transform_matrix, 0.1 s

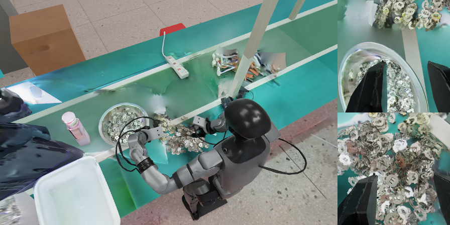R 234 50 88, 46 54 -70, 77 -64 1, 50. L 276 267 178, 45 -47 -76, -83 10 -55, 36. Camera -172 379 1050, 49 -23 -84, -43 -90 0
right matrix: 0.439 0.772 0.461 0.234 0.547 -0.636 0.544 0.050 0.713 0.013 -0.701 0.088; gripper: 0.050
left matrix: -0.333 -0.827 0.453 0.276 -0.880 0.099 -0.465 0.267 0.340 -0.554 -0.760 0.178; gripper: 0.036

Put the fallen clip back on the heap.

right matrix: 0.441 0.767 0.466 0.231 0.534 -0.641 0.551 0.039 0.721 0.006 -0.693 0.110
left matrix: -0.334 -0.827 0.452 0.276 -0.879 0.100 -0.466 0.267 0.340 -0.553 -0.760 0.178
